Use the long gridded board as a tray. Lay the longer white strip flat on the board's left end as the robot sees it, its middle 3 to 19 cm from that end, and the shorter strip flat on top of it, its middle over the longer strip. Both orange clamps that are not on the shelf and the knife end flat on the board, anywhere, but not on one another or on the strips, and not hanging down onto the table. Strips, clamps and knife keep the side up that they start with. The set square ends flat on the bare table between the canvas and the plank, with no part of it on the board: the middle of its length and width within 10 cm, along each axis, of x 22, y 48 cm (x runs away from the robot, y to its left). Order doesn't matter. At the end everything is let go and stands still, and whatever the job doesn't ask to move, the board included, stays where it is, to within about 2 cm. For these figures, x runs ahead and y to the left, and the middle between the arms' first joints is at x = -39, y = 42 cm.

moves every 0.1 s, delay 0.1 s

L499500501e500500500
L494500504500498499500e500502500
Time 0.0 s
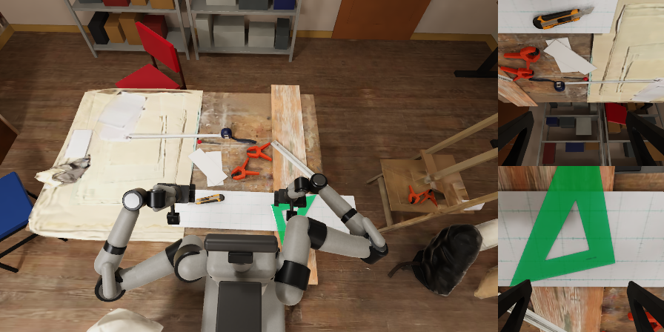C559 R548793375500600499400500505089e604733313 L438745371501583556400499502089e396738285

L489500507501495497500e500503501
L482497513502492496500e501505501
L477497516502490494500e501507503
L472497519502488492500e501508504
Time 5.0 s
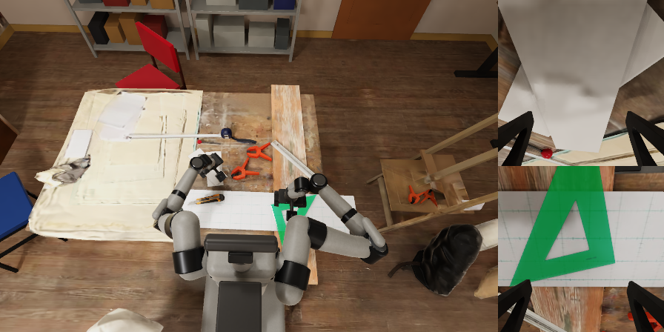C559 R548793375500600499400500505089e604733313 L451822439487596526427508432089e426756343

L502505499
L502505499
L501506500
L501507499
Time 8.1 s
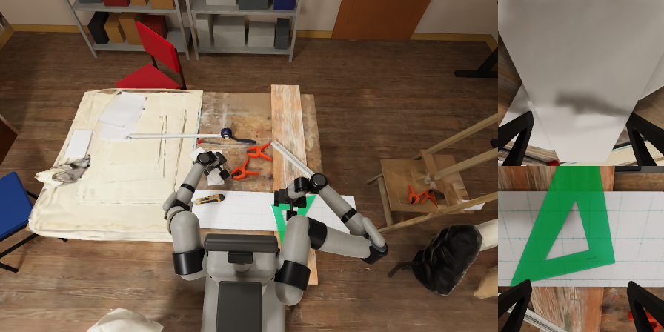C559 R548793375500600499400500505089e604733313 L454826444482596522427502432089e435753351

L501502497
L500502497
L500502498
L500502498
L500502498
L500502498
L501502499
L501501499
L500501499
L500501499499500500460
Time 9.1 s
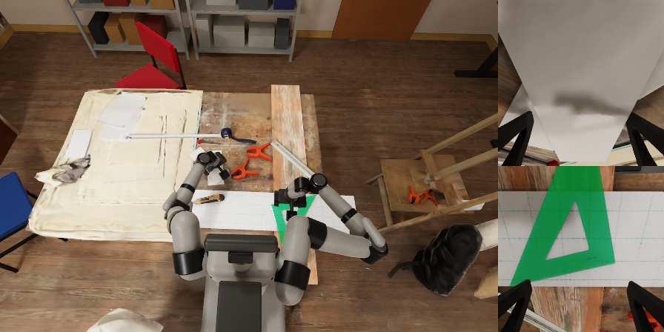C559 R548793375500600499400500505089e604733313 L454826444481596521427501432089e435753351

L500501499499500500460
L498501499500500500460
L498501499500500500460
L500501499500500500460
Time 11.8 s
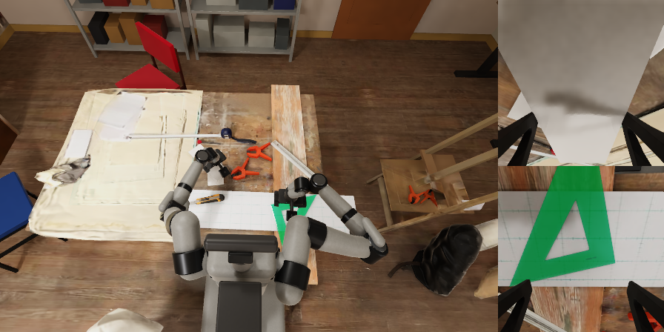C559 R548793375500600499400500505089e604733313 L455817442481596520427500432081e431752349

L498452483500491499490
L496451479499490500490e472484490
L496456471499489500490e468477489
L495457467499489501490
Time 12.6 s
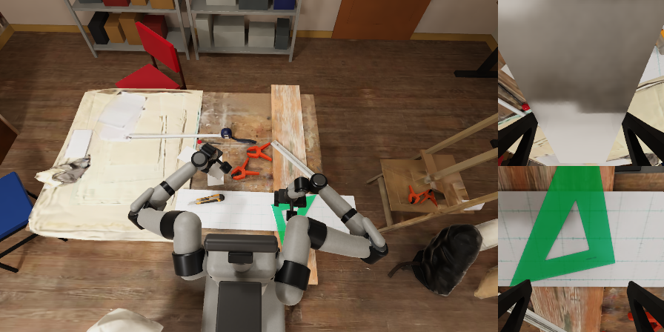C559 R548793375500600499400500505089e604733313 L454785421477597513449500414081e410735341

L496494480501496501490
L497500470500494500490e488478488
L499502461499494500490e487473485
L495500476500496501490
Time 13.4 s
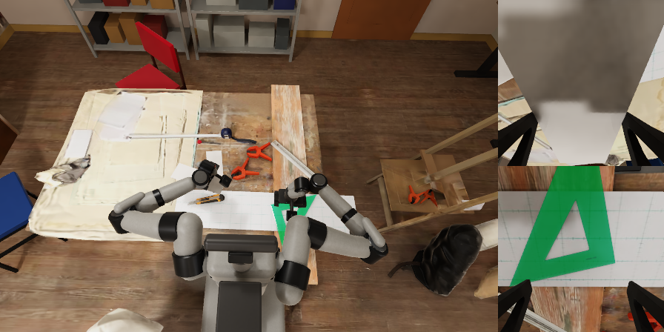C559 R548793375500600499400500505089e604733313 L453784398475596510464500407081e402721333

L495508482501495501490
L497510484504493501490
L500523469499493500490
L499519478499495499490e502494499
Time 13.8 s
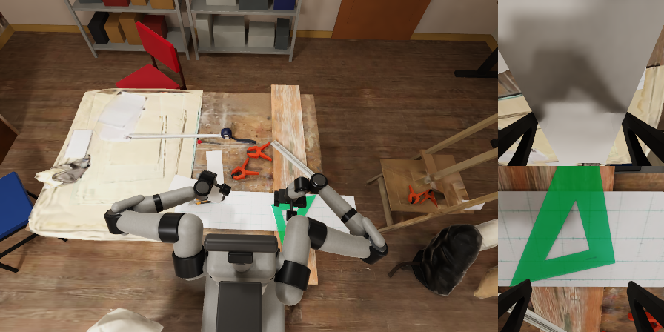C559 R548793375500600499400500505089e604733313 L452788389474596508473500404081e401717330

L499520486500496500490e504494503
L498523491502494501490
L501530488502494500490
L502523487499496499490
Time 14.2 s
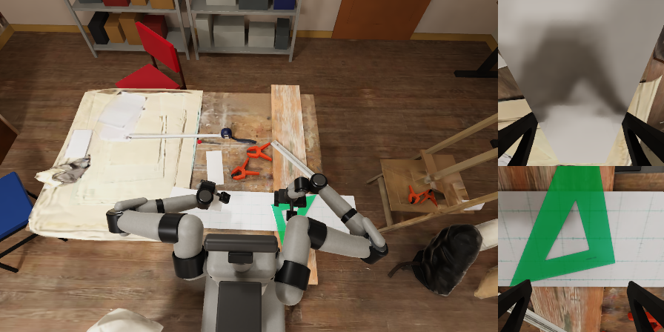C559 R548793375500600499400500505089e604733313 L451797382473596506482501402081e402717331

L501527487498496500490e506508506
L500532489500495500490e507512508
L501534488500495500490
L502524491500496500490
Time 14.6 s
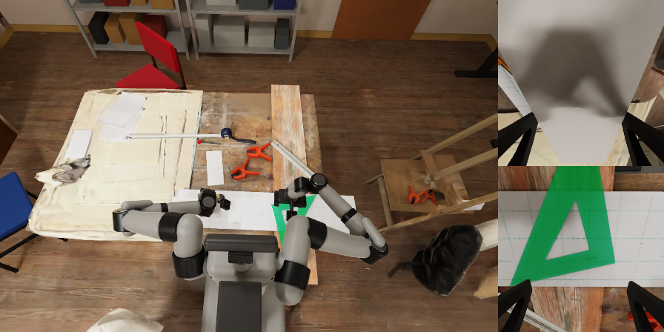C559 R548793375500600499400500505089e604733313 L450808378473596503489500401081e404722332

L502522490499497500490
L501521493500497500490
L500520493
L501517493500498500490
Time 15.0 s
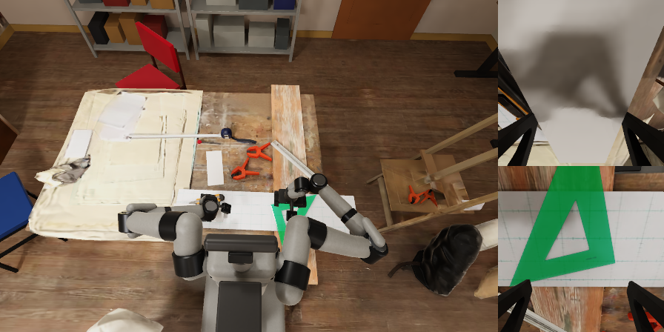C559 R548793375500600499400500505089e604733313 L451816375473596501494500400081e405728333

L501512496
L501510498
L500509501
L500508502
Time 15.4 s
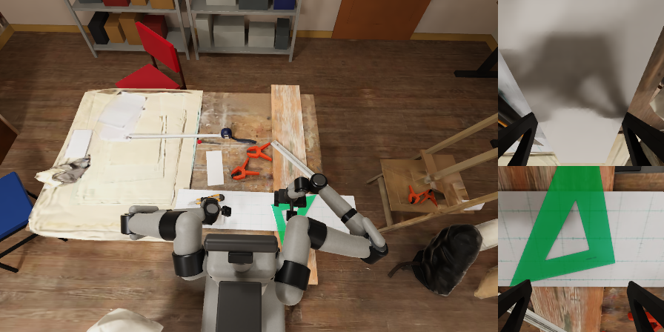C559 R548793375500600499400500505089e604733313 L451821373473596500496499400081e406732333

L500508500
L501507500
L501507501
L501506501
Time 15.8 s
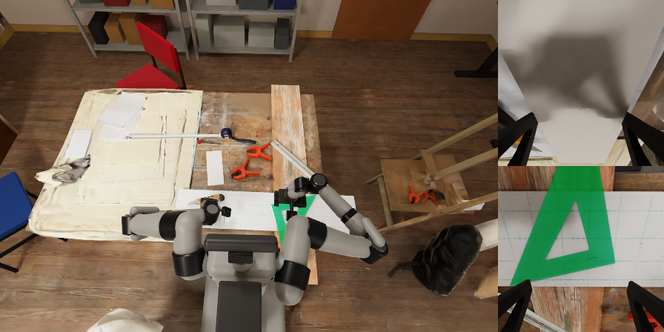C559 R548793375500600499400500505089e604733313 L450823373473596500497499400081e406734332

L501505500
L501503500
L501502501
L501502501
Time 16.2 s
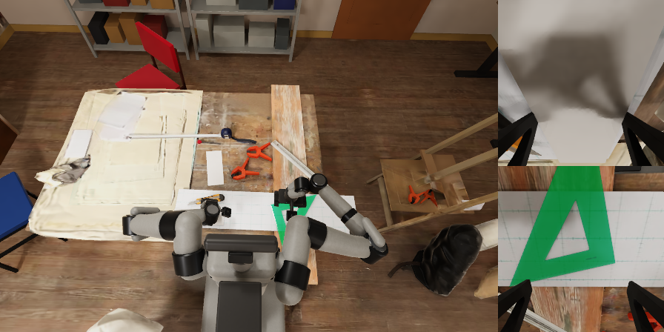C559 R548793375500600499400500505089e604733313 L450824373473596500497499400081e407734332

hold
hold
hold
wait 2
L500501499500500499514
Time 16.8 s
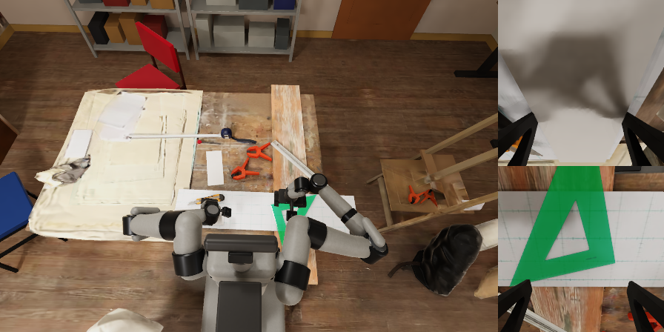C559 R548793375500600499400500505089e604733313 L451824373473596501496500400081e407735332

L500501499500500499510
L500501499500500500509
L500501497
L500501498
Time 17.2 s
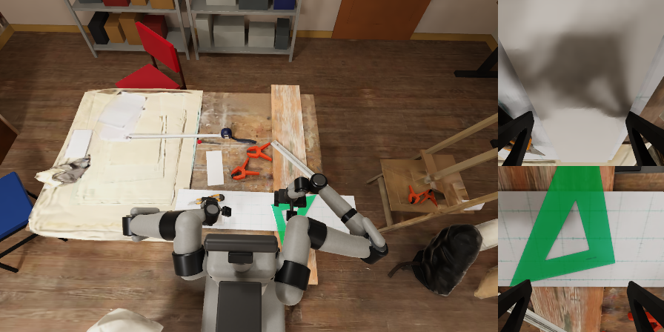C559 R548793375500600499400500505089e604733313 L451824374473596502496501400089e406735332

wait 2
L500494498
L500487497
L513477511499500497500
L524469529499500494500
L528472537501501493500
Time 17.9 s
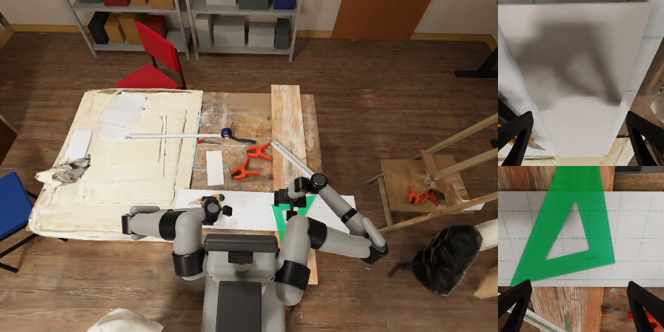C559 R548793375500600499400500505089e604733313 L454820375475597499496498400090e407733334

L527480531501501494500
L523487524499500495500
L515492513499500496500
L516492517500501496500
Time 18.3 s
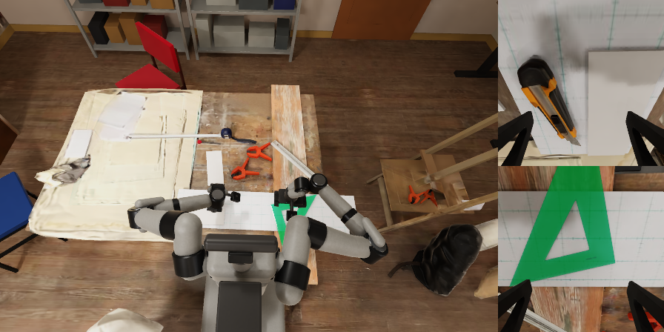C559 R548793375500600499400500505089e604733313 L464812387484599501495500400090e411733340

L520494521499501495500
L526492528500500494500
L519495516499500496500e512498513
L518498515499501497500e513498513
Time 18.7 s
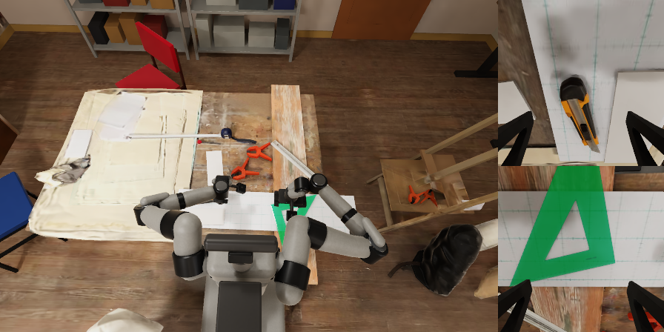C559 R548793375500600499400500505089e604733313 L472810396490599500495500400090e415735344

L521496524500501496500
L526495529501501494500
L519496517500501496500
L518499515499500496500
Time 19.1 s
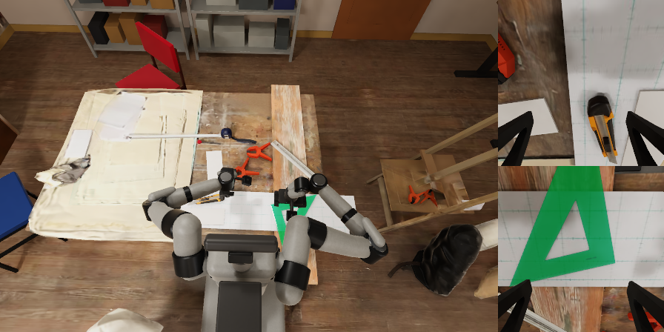C559 R548793375500600499400500505089e604733313 L479809405495600501494501400090e422737349

L522499521499500495500
L526498527499500494500e523502515
L520498514499501496500e515498511
L518499517501501496500
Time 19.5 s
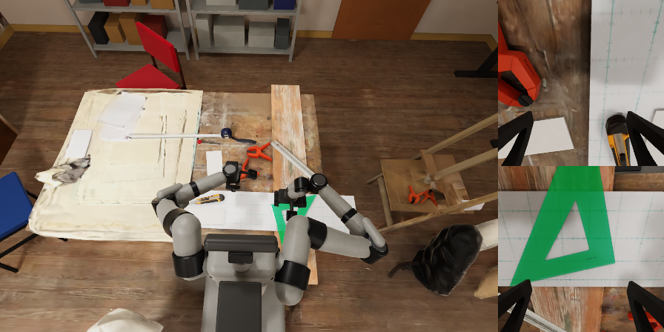C559 R548793375500600499400500505089e604733313 L487810412501600498494498400090e429739353

L522500525501501495500
L527502529500500494500
L520502515500501496500
L519506514500501496500
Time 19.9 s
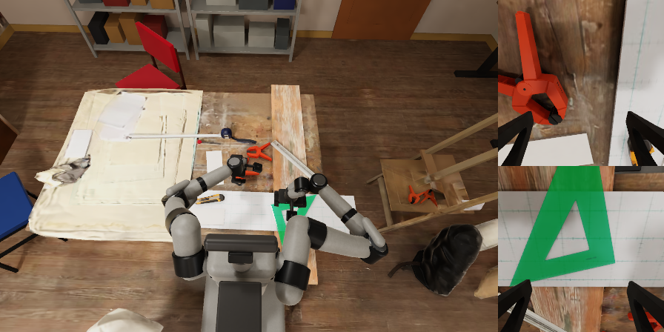C559 R548793375500600499400500505089e604733313 L495811421507600498493499400090e437740356

L518510520500501496500
L518510521500500496500
L519507515501501496500
L512502509501500497500
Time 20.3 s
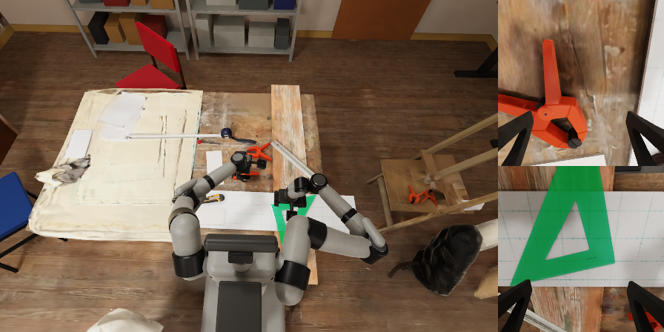C559 R548793375500600499400500505089e604733313 L501815428511599498492499400090e445743358

L508504507
L507505509500500498500
L507505508
L507503507501500498500
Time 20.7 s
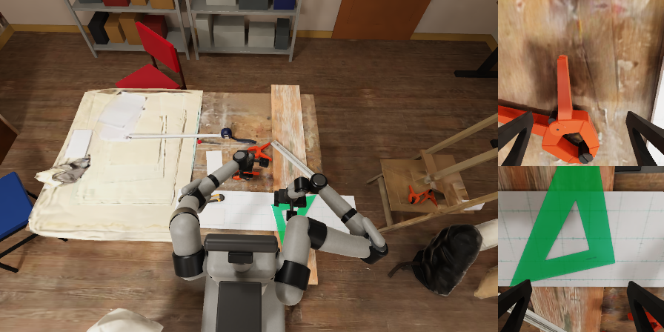C559 R548793375500600499400500505089e604733313 L504817431514599498492499400090e451743359

L506503506
L504503505500500498500
L504502505
L503501505
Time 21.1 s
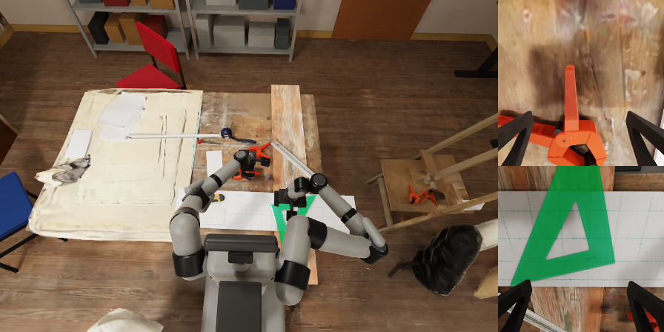C559 R548793375500600499400500505089e604733313 L507818433516599498492499400090e454744360

L504501505
L504500505
L501499504
L500498503
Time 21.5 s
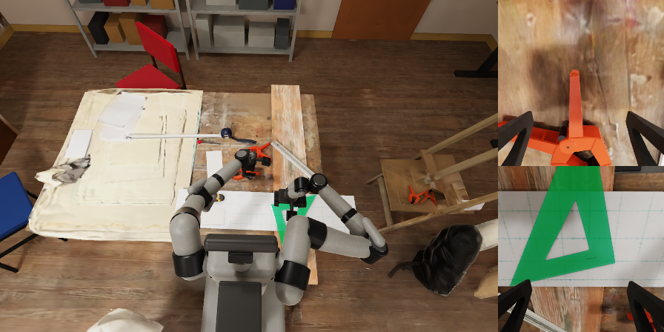C559 R548793375500600499400500505089e604733313 L508820434516599497492498400090e457743360

L499498503
L499498502
L499498502
L499499502
L500499502
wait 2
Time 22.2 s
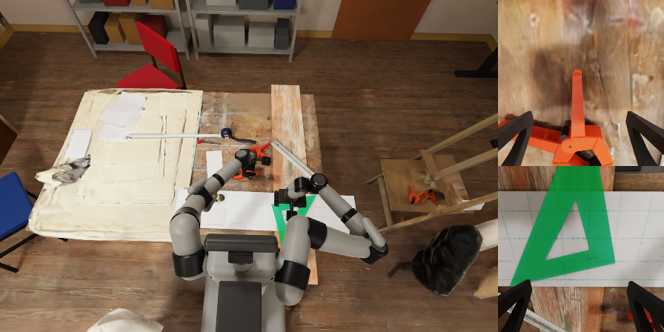C559 R548793375500600499400500505089e604733313 L508819434517599498492499400090e457743360

hold
L500502500500500499460
L500504500500500499460
L500506499500500500465
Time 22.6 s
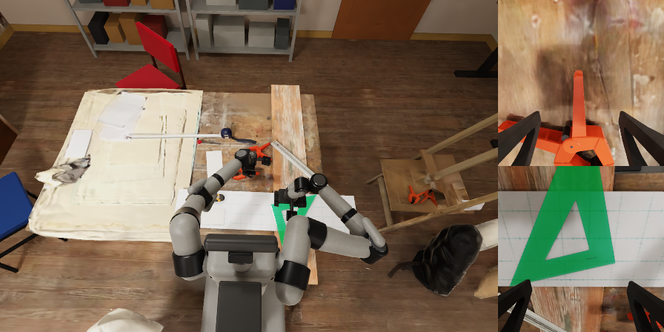C559 R548793375500600499400500505089e604733313 L508819435517599498492500400065e457743360

L499509498500499500485
L501508498
L501508499
L501506499
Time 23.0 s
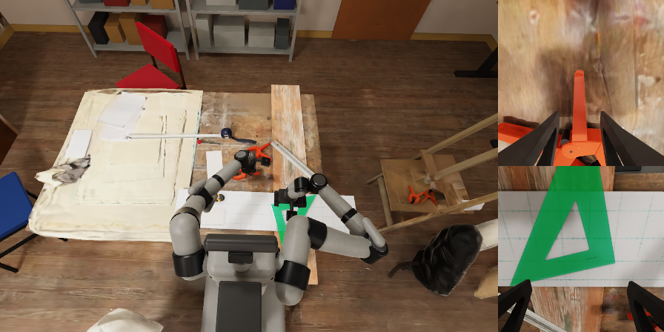C559 R548793375500600499400500505089e604733313 L507822435517599499492500400039e457744360

L502506499
L502507499
L501508499
L501508498
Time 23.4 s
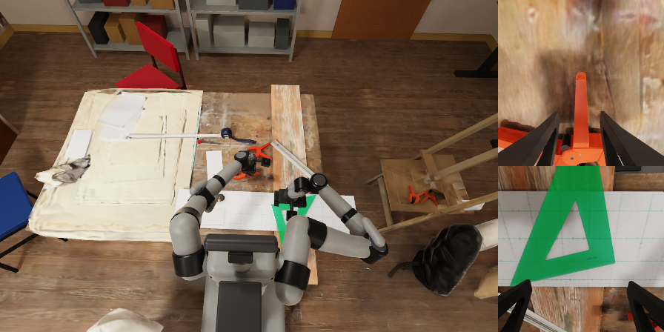C559 R548793375500600499400500505089e604733313 L508824435517599499492501400039e459744360

L501507498
L501507499
L501506499
L501504499
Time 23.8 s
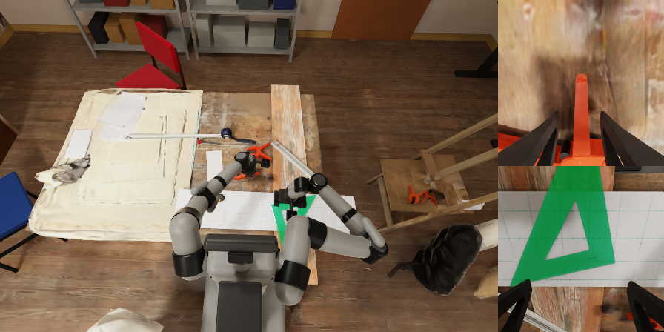C559 R548793375500600499400500505089e604733313 L508826435517599499492501400039e460745360

L502502498
L501502499
L500502498
L501502498
L500502498
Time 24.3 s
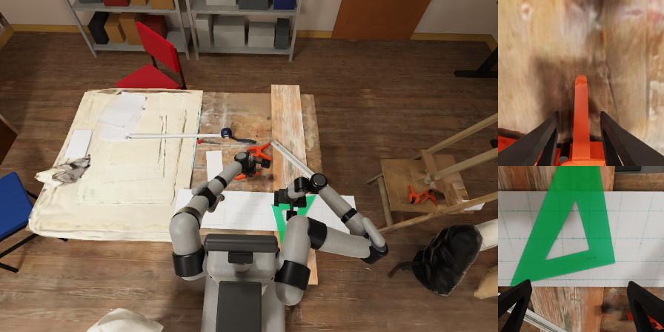C559 R548793375500600499400500505089e604733313 L508826435517599499492500400039e461745360

hold
hold
hold
L500500500500500500461
L500500500500500500461
